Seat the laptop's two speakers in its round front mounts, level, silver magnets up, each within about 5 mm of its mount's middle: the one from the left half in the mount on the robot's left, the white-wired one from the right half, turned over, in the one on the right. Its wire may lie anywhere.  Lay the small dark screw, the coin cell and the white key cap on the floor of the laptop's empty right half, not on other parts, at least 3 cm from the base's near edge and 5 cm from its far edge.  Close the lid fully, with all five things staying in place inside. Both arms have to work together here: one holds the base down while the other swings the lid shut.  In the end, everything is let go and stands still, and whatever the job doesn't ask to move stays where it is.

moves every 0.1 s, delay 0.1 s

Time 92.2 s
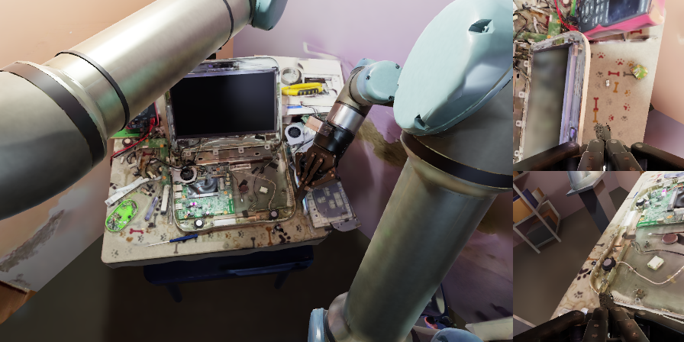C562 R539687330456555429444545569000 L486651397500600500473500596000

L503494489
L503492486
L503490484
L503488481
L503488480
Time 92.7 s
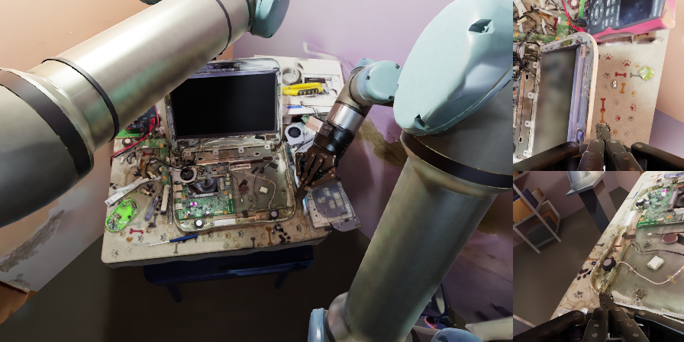C562 R539687330456555429444545569000 L487649392500600500473500596000

L503490482
L503492484
L503492484
L503494488
L503494487
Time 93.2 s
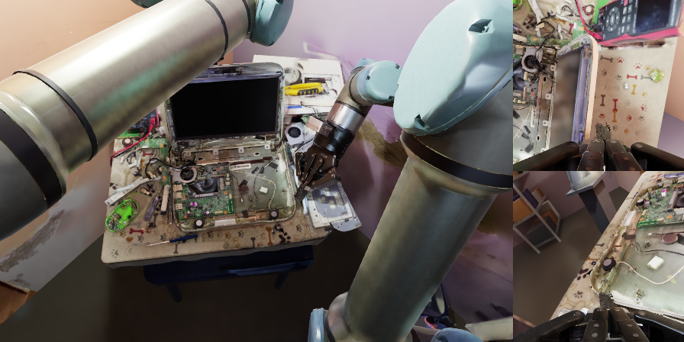C562 R539687330456555429444545569000 L488645385500600500473500596000

L503495486
L503494483
L503494484
L503494484
L503494485
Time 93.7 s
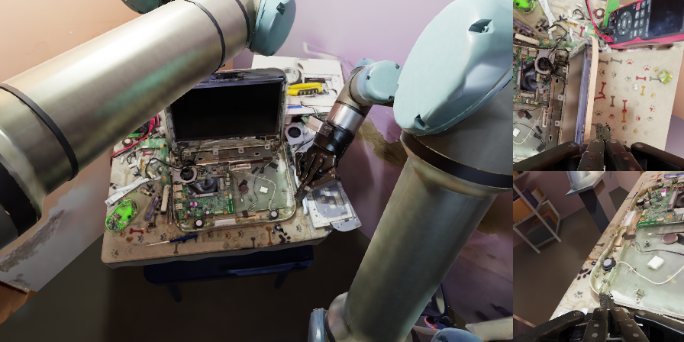C562 R539687330456555429444545569000 L489642379500600500473500596000

L503495484
L503496484
L503497483
L503497483
L503497482
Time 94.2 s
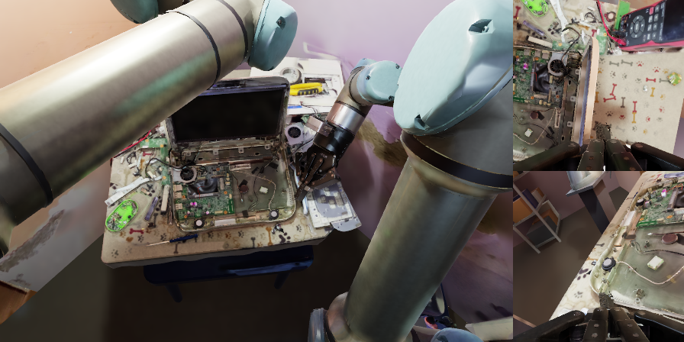C562 R539687330456555429444545569000 L490641372500600500473500596000

L503497484
L503499484
L503500484
L503501482
L503500483
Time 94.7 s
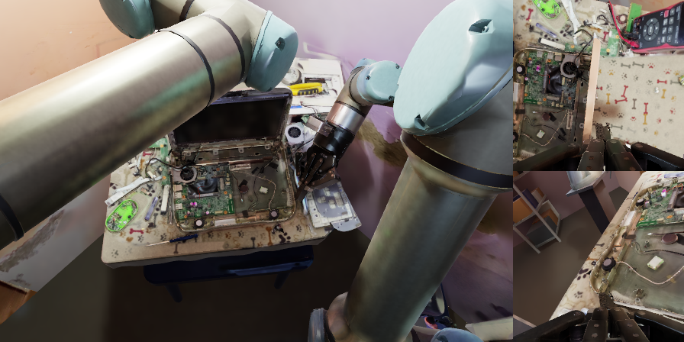C562 R539687330456555429444545569000 L491640365500600500473500596000

L503501483
L503500484
L503502484
L503503484
L503505484
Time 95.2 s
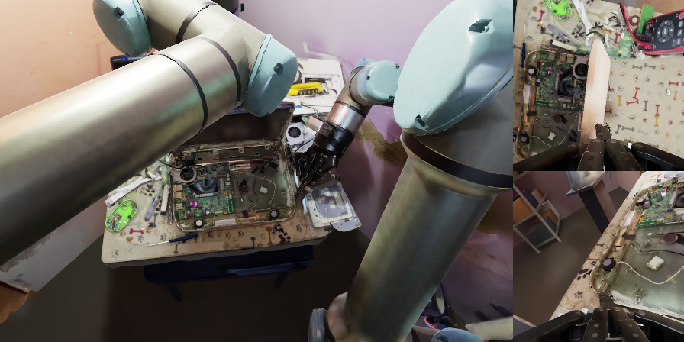C562 R539687330456555429444545569000 L492641358500600500473500596000

L503505484
L503505483
L503504484
L503505485
L503506486
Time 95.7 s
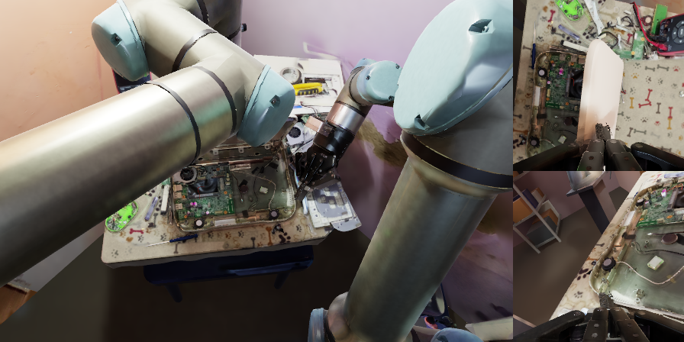C562 R539687330456555429444545569000 L493644351500600500473500596000

L503508485
L503508485
L502508485
L502507486
L502508486
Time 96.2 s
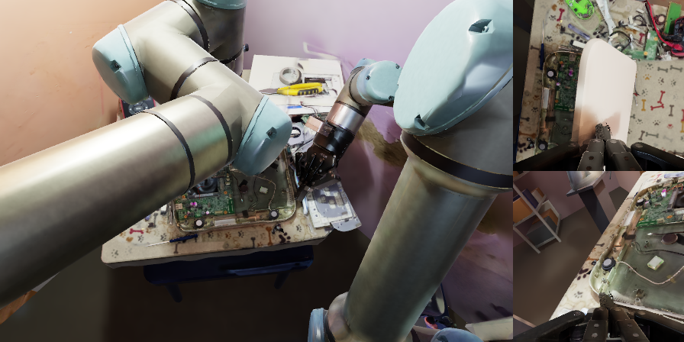C562 R539687330456555429444545569000 L494647345500600500473500596000

L503509487
L503510487
L502510487
L502510486
L502510487
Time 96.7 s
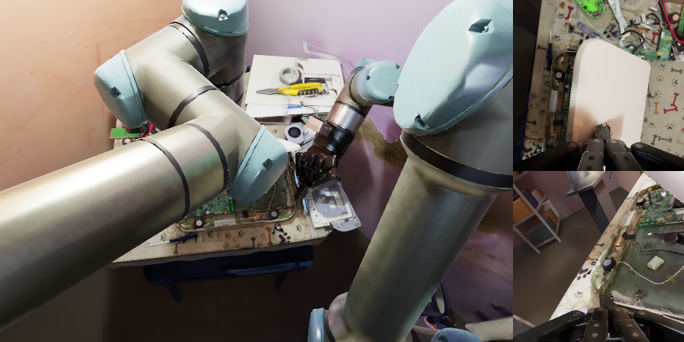C562 R539687330456555429444545569000 L495652338500600500473500596000

L502511488
L502511489
L502512489
L502512489
L502513489
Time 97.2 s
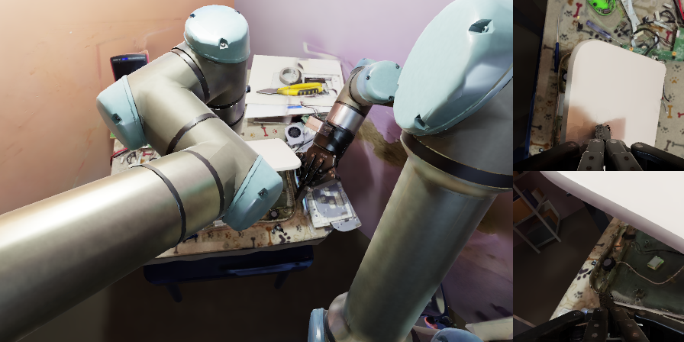C562 R539687330456555429444545569000 L496657334500600500473500596000

L502512490
L502513491
L501513492
L501515492
L501516492
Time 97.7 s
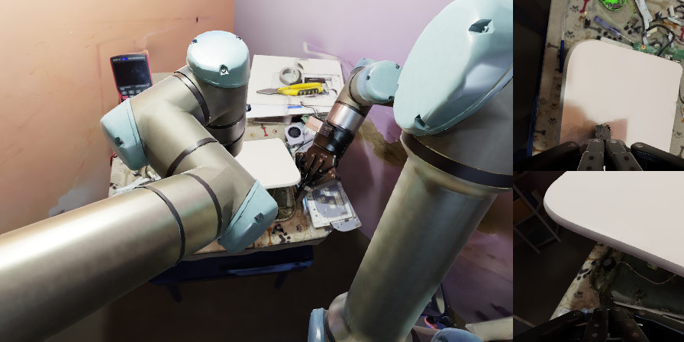C562 R539687330456555429444545569000 L496662330500600500473500596000

L502516492
L501514493
L501514495
L501515495
L501516495
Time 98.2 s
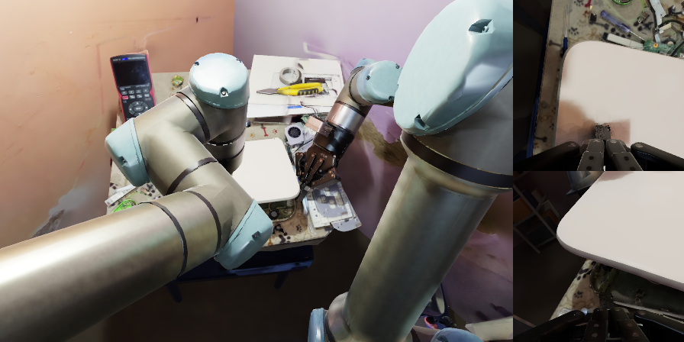C562 R539687330456555429444545569000 L497669328500600500473500596000

L501516495
L501512496
L501513497
L500514498
L500517498
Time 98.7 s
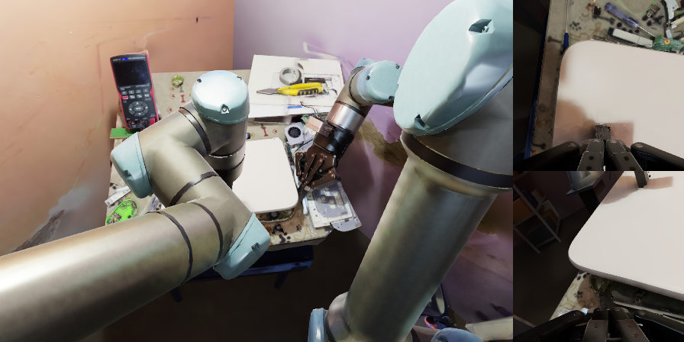C562 R539687330456555429444545569000 L497675326500600500473500596000

L500511498
L500511498
L500513499
L500512499
L501509500
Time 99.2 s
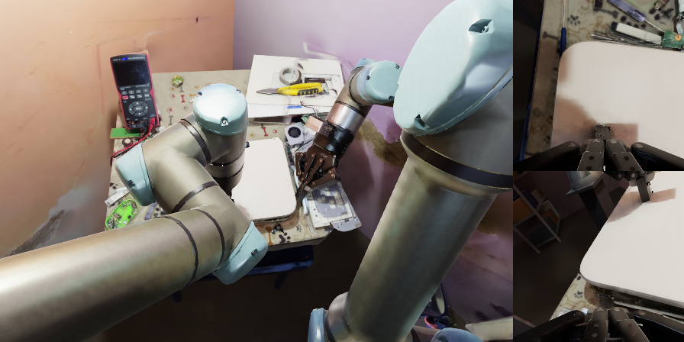C562 R539687330456555429444545569000 L497681326500600500473500596000

L500507500
L500506500
L500504499
L500502499
L500503499
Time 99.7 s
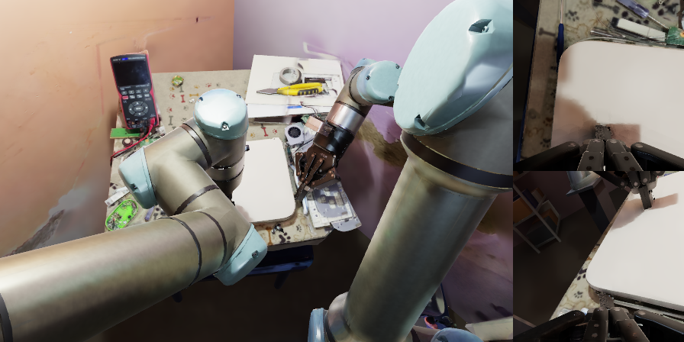C562 R539687330456555429444545569000 L497684326500600500473500596000

L500502499
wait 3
L500499499
L500497499
L500493499
L501489500
L501474500501500500540
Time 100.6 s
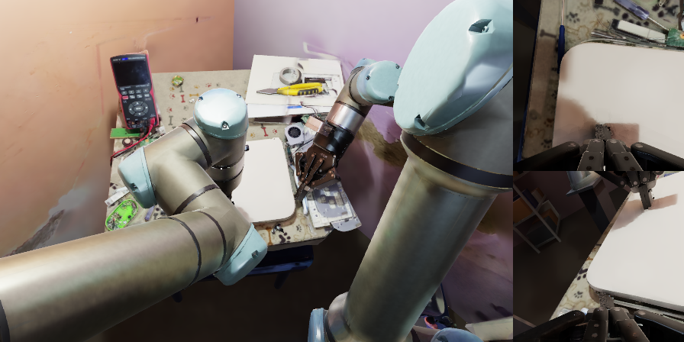C562 R539687330456555429444545569000 L497682326500600500473500596000

L501461500501500500540
L501451500501500500540
L501452500500500499540
L501452500500500499540
L501452500500500500540
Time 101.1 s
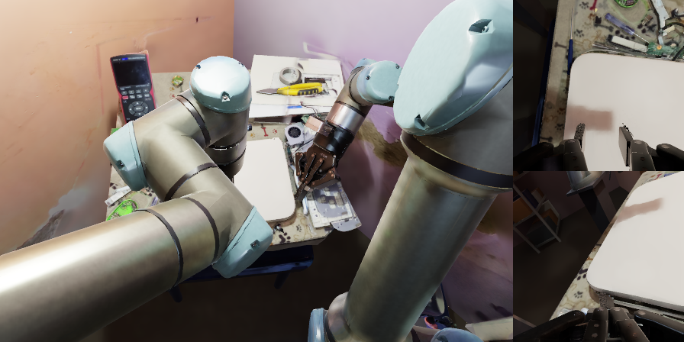C562 R539687330456555429444545569000 L497665325500600500473500596044

L500452500500500500537
L500453500500500500525
L500470500500500499512
L500486500
hold
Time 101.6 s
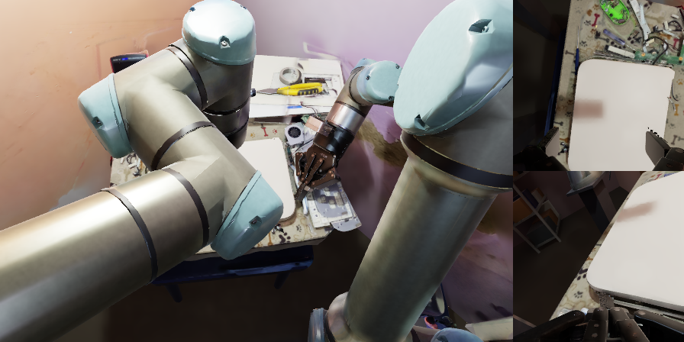C562 R539687330456555429444545569000 L497647326500600500473500596088

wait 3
R503499501
R506497501
R514490502
R519484504
R524473506
R524467505
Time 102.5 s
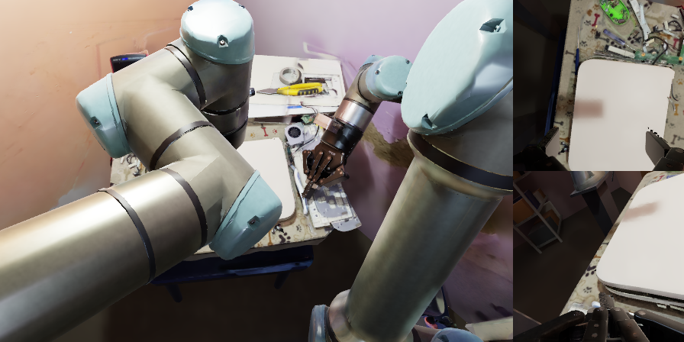C562 R544682331456554428444545569000 L497647325501600500473500596088

R519461504500500500540
R512461503500500500540
R508460503500499500540
R508460502501499500540
R508459502501500500540
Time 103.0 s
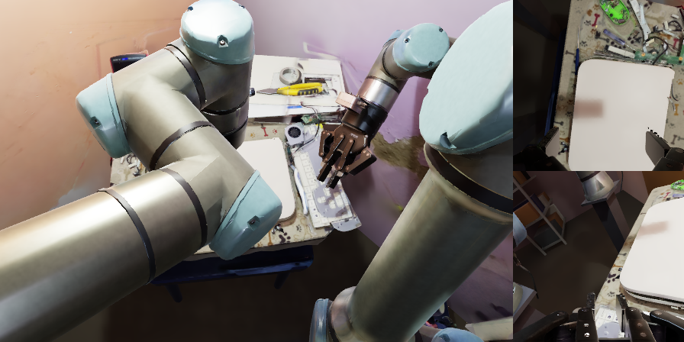C562 R550667332456554428443546569031 L497647325501600500473500596088

R508459502501500500540
R508460502500500499540
R508460502500500499528
R505474501501500500517
R503488501501500500505
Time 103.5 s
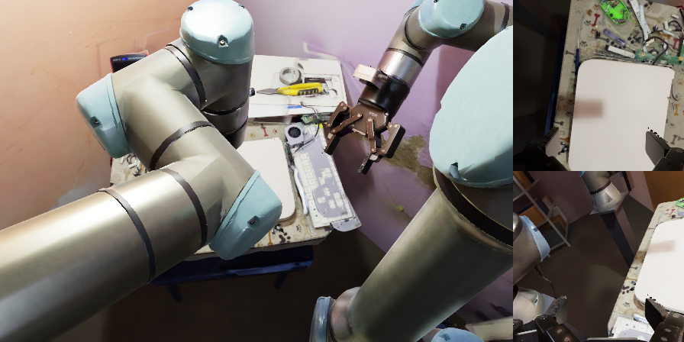C562 R553649332456554428444546569085 L497647325501600500473500596088

hold
hold
hold
hold
hold
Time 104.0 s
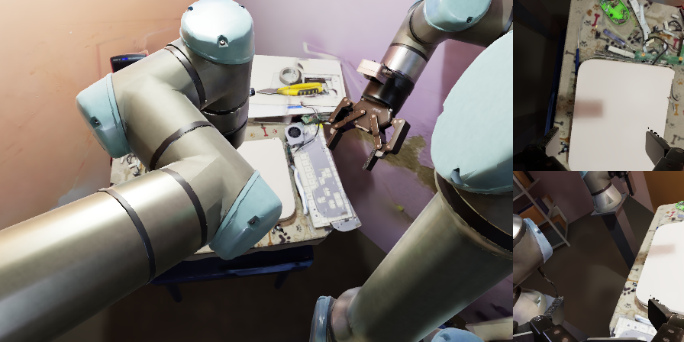C562 R554648332456554428443546569088 L497647325501600500473500596088

hold
hold
hold
hold
hold
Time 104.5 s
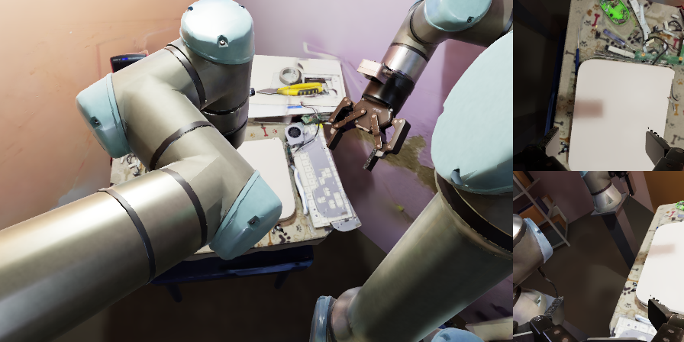C562 R554647332456554428443546569088 L497647325501600500473500596088

hold
hold
hold
hold
hold
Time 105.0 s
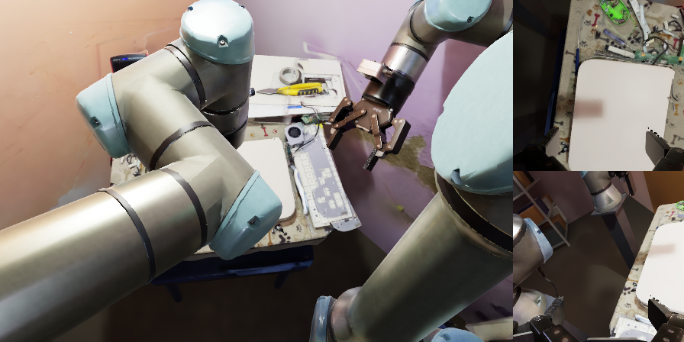C562 R554647332456554428444546569088 L497647325501600500473500596088

done
